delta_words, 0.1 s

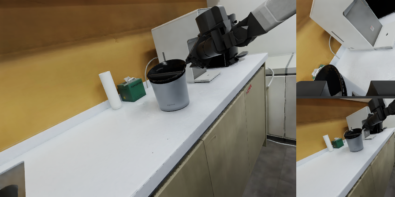R 141 108 599, -11 17 98, 71 70 -4, 20. Camera 279, -9 32 94, 96 28 0

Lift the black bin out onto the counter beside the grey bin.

R left 7 up 10 away 9 tipaway 2 tipleft 1 open 1
